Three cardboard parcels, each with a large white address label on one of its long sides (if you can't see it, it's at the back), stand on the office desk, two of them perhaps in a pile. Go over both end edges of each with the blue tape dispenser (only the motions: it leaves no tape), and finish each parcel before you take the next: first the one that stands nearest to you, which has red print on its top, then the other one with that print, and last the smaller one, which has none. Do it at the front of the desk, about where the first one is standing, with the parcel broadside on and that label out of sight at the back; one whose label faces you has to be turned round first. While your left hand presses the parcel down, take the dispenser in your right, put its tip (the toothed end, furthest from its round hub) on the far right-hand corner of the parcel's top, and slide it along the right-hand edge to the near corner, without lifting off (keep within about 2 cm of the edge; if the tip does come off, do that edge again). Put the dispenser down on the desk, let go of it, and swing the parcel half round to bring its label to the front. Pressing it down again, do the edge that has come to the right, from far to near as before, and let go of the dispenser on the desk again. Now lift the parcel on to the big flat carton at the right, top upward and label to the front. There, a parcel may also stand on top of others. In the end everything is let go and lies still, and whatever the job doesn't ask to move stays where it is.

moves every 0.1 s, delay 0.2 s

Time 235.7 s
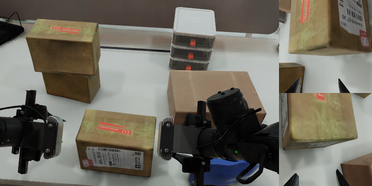C543 R523629348448570549509447584045 L460629355564558550492570429045

hold
hold
hold
R492511506 L508511506
R485522513 L516521513
R485525514 L515523516
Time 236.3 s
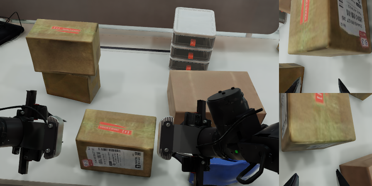C543 R521631350447569550509446584045 L463633355566558548491569428045

R486512510 L512510512503498501500
R487502506 L510500507503498500500
R483494503501499503500 L512496502502500499500
R480490502502498504500 L514496498501502498500
R486486501501498504500 L510491498
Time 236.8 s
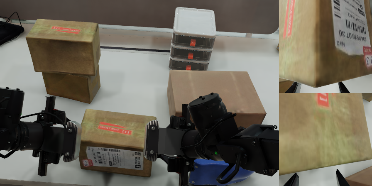C543 R515636353446568549508446584045 L469636358566557548491570429045

R488480499501498504500 L508485497500503498500
R490475498501497504500 L508479497500504497500
R491473499501497504500 L509477497500504497500
R494464501500497504500 L512468499500504497500
R497455503500497504500 L516458501500504497500
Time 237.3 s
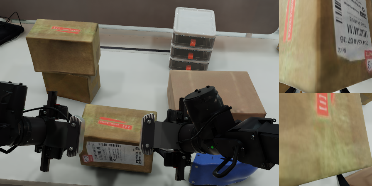C543 R514630354448569551509445583045 L470631359565558550492570429045

R504449508500495504500 L523451506500504497500
R510449511499494504500 L529450509499504497500
R517455516499493504500 L536456515499503497500
R520460520499492504500 L541462519499502498500
R519472520499491504500 L540473518499502498500
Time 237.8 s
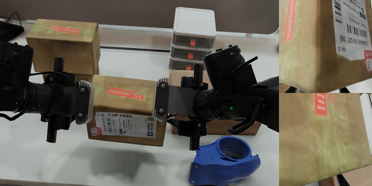C543 R525608363449568552510445583045 L480609367564557551493571430045

R515481517499491504500 L537481516499502498500
R513485515498491504500 L535485515499502498500
R513487517499492505500 L536487516500502497500
R514489518499492505500 L537488517500502497500
R514490518499492505500 L538489518500502497500
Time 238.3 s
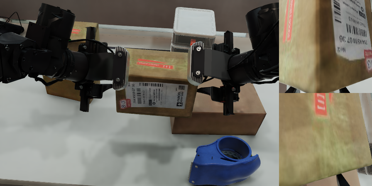C543 R539602374447569550507446584045 L494602377563558552494570429045

R503492508500492505500 L526490508501503497500
R502494507500492505500 L526493507501503498500
R508494513499492506500 L533493514501502498500
R514495519499492506500 L539494517501502497500
R502496508499492506500 L527494508501503497500
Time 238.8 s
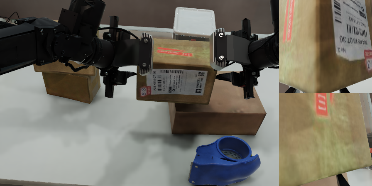C543 R552601385446569548505446584045 L507602387561559553496569428045

R501496508499493506500 L527494508501503497500
R507496514499493506500 L533494514501502498500
R514499518499493506500 L540497516501502497500
R502499507499493506500 L528497506501503498500
R500499507499493506500 L527497506501503498500
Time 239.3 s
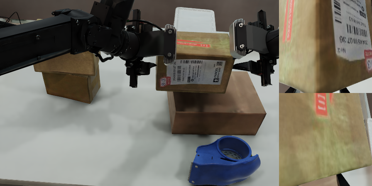C543 R563602394445570546503446584045 L518603395560559554497569428045

R505498514500493507500 L532496513502502497500
R510501516499493507500 L537499513501502497500
R501501508498493506500 L529498506501503498500
R496499504499494507500 L524497503501503498500
R495498504499494507500 L523497504501503497500
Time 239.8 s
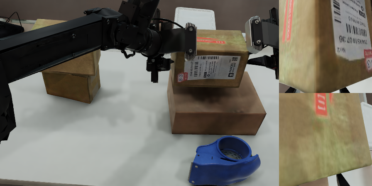C543 R572605401444570545501446584045 L527606401559559555498569428045

R496500505499494507500 L524498503501503497500
R493500503499495507500 L522498501501503498500
R491498501499495507500 L519496500502503498500
R490496500499495507500 L518494498502504497500
R489496499499495507500 L517494498501504497500
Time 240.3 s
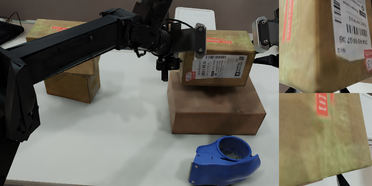C543 R577607406444570544500446584045 L532608406558559556499569428045

R489497499499495507500 L518494498501504497500
R489497499499495507500 L518495497501504497500
R489497499499495507500 L517494496502504497500
R487496497499495507500 L515493495502504497500
R485495496499496507500 L513491494502503497500
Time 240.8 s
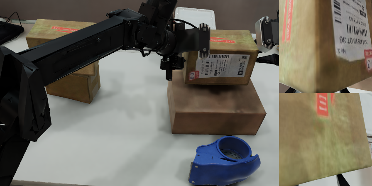C543 R580608408444570544499446584045 L535610408559559555499569428045

R484494495499496507500 L513491494502503497500
R484494495499496507500 L512490494502504497500
R484494495499496507500 L512490494502504497500
R484494495499496507500 L512491494502504497500
R484494496499496507500 L512492493501504498500
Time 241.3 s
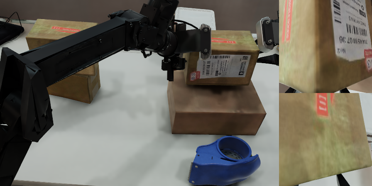C543 R580608408443570544499446584045 L535610408558559556499569428045

R485494496499496507500 L512492494501504498500
R485495496499496507500 L511494493501504497500
R485496496499496507500 L512495493501504497500
R485496496499496506500 L512494493501504497500
R485495496500496506500 L512491493502504497500
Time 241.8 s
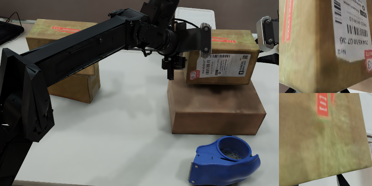C543 R580608408443570543499447585045 L535610408558559556499569428045

R486495496500496506500 L512491493502504497500
R486495497500496506500 L512491493501505497500
R486494496500496506500 L512491493501505497500
R486494496500496506500 L512492493501505497500
R486494496500496506500 L512493493501505496500
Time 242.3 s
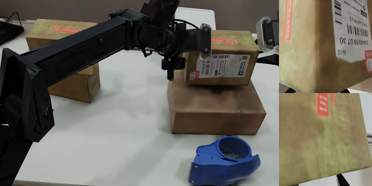C543 R580608408442569543499447585045 L535609408557559556499569428045

R486494496500496506500 L512494493501504496500
R486494496500496506500 L512493493501504496500
R486494496500496506500 L512491493501505497500
R485494497500496506500 L512491493501505497500
R486494497500496506500 L512492493501505497500
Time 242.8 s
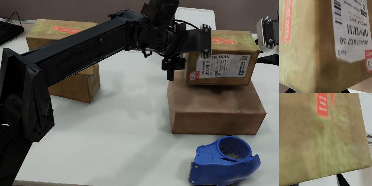C543 R580608407442569543499447585045 L535609408557559556499569428045

R486495496500496505500 L512493493501505497500
R486496496500496505500 L512494493501505497500
R486496497500496505500 L512493493501505497500
R486495497500497505500 L512493493501504496500
R486495496500497505500 L512493493501504496500
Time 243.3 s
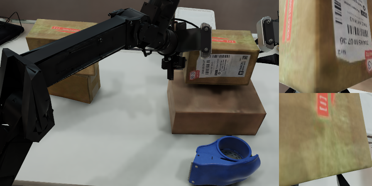C543 R580608407442569543499447585045 L535609408557559556499569428045

R486494496500496505500 L512493493501504496500
R486492497500496505500 L512491493502505496500
R486492496500496505500 L512491493502505496500
R486495497500497505500 L512490492501505497500
R486496497500497506500 L512489492501505497500
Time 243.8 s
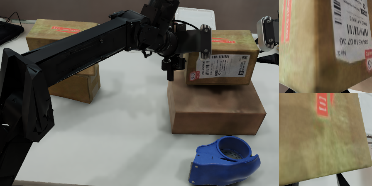C543 R580608407442569543499447585045 L535610408557559557499569428045

R486495497500497505500 L512490492501505497500
R486493496500496505500 L512492492501505496500
R486493496500496505500 L512492493501505496500
R486493496500496505500 L512491493501505496500
R486494497500497505500 L512491493501505496500
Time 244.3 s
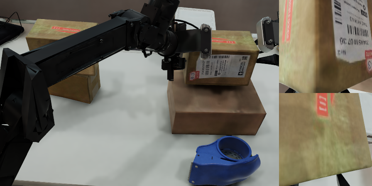C543 R580608407442569543500447585045 L535610408557560556499569428045

R486495497500497505500 L512491492501505496500
R486495497500497505500 L512490493501505496500
R486494497500496505500 L512491493501505496500
R486493497500496505500 L512490493501505496500
R486494497500496505500 L512491493501505496500
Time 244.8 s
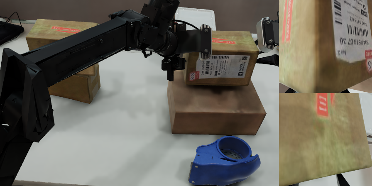C543 R580608407442569543500447585045 L535610408557560556499569428045

R486496497500497505500 L512491492501505496500
R486496497500497505500 L512491492501505496500
R486495497500497505500 L512491492501505496500
R486492497501496505500 L513490493501505496500
R487493497501497505500 L512491493501505496500
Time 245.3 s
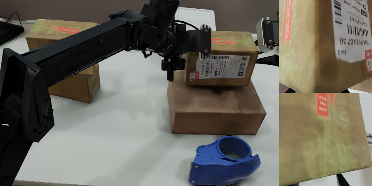C543 R580609407442569543500447585045 L535610408557560556499569428045

R486493497501497505500 L512491493501505496500
R486493497500496505500 L512492492501505496500
R486493496500496505500 L512492492501505496500
R486495496500496505500 L512491492501505497500
R486496497500497505500 L512492492500505497500
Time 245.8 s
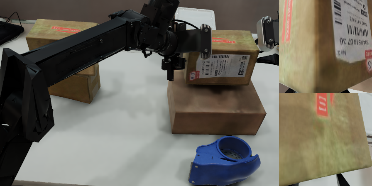C543 R580608407442569543500447585045 L535610408557559557499570428045

R486495497500497505500 L512492492500505497500
R487495497500497505500 L512493492500505497500
R486503496500496505500 L512502492501505496500
R485511496500496505500 L511510493501505496500
R485509496500496504500 L511508493501505496500
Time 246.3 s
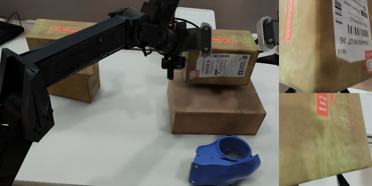C543 R580609407442569543500447585045 L535610408557559557499570428045

R486502498502496504500 L512500493501505496500
R485497497502496504500 L511496493501504496500
R485496497501496504500 L511496493500504496500
R496497498500498502500 L500498497500502498500
R506499499500500500500 L489500501499499500500
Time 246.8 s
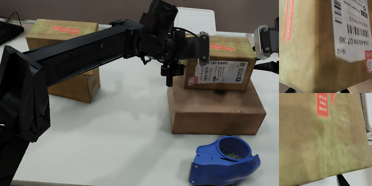C543 R580614407442569543500447585045 L535614408558559557499570429045

R512500499 L484501501
R518502500 L479501501
R527490493 L473488494
R532477486499502497500 L467475489501496503500
R519473487501503497500 L457476496502495503500
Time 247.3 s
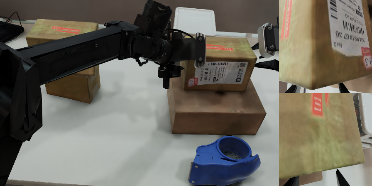C543 R581610407437566542500446584045 L532614404561559553498568427045

R502479491502502498500 L450488505501495503500
R489479494504501498500 L444501511500494504500
R496485497503502498500 L458503511500494504500
R495489501503504497500 L462496509501495503500
R488493502502504497500 L458495506501496503500
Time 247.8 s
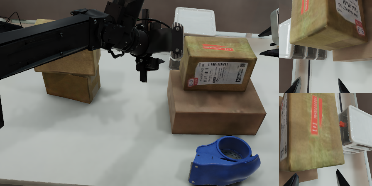C543 R577596402434561544499440580045 L517605402562557554499569428045

R481488502503504496500 L448494509501495504500
R491492503502504495500 L458498510500494504500
R494496505502506495500 L460500507499495504500
R489499506502506495500 L456500505498496504500
R480495506503506495500 L447496507499496504500
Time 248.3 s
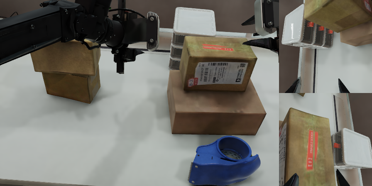C543 R565590402432557546500438578045 L504601403563556554498570429045

R490496506503506496500 L459499507500495504500
R493499508502507496500 L461501505499496504500
R489501510503507495500 L458500503498497504500
R479499509503506496500 L447496506498496504500
R490499508503506496500 L460498505499495504500
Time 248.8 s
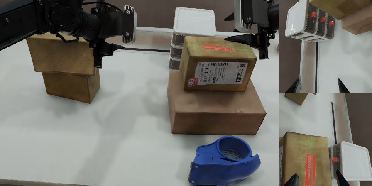C543 R549588402431555546499435576045 L488597405564556553498570429045

R493501510503507496500 L462498504499496504500
R488503512504508496500 L458497503498497503500
R478502511505507496500 L448495505498496503500
R489500511504507496500 L461499504498496504500
R493501513504508496500 L464499502498497504500
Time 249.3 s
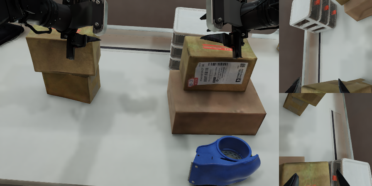C543 R536588402429554546498433574045 L474593407564555554498571429045

R489504514504508497500 L459499502498497503500
R479506514505507497500 L448499505497496503500
R489505513504507497500 L461504504497496504500
R492508516504509497500 L464505502496497504500
R488511518504509497500 L460503502496498503500
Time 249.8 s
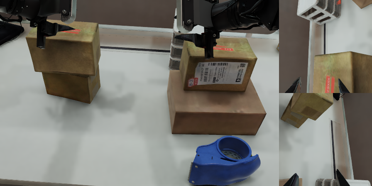C543 R522587402428551547497430572045 L461588409564555554498572430045

R479512517504508497500 L449502503496497503500
R489509515504507498500 L462505501496496503500
R491510517504508498500 L465508500496497503500
R487511520505509498500 L460507501496498503500
R479515519505508498500 L449509503496497503500
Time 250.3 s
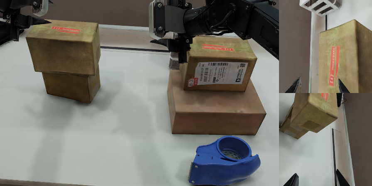C543 R510591403428549548498428570045 L449585411565554553496572431045

R490510516504508498500 L462511500495497503500
R493509519505509498500 L469520499495498502500
R489512522507509499500 L468527500496498502500
R483516522506508499500 L460531502496496502500
R490511518505508499500 L467525501496496503500
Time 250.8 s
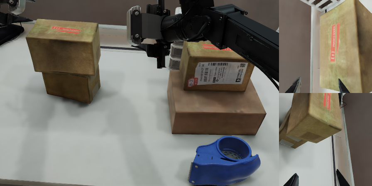C543 R495598405427547550498426567045 L433589414565555552495572430045

R498508520506509499500 L477523500497497502500
R500506522507509500500 L482523500497497502500
R501510522506509499500 L481523500497497502500
R501511519504508499500 L480519500497496502500
R503507518504508499500 L482519499496496502500
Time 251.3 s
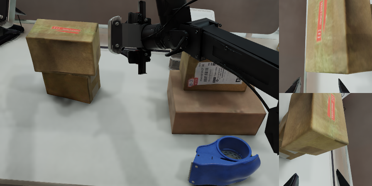C543 R488602407426544551499423564045 L428596415565555552495572431045

R506504519505508499500 L484518499496497502500
R507502519505509499500 L484516499496497502500
R507502519505509499500 L484516498496496502500
R507503519504508499500 L484516498496496502500
R507503519504508499500 L484515498496496502500
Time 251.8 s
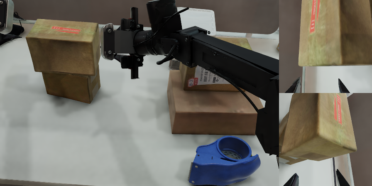C543 R484605408426542552499422562045 L426601416565555552495572430045

R510501518504509499500 L485512497497497502500
R511498517504509499500 L486511496496497502500
R512498517503509499500 L488510496496496502500
R513499517503509499500 L488509496496496502500
R514499517503509498500 L488508496496496502500
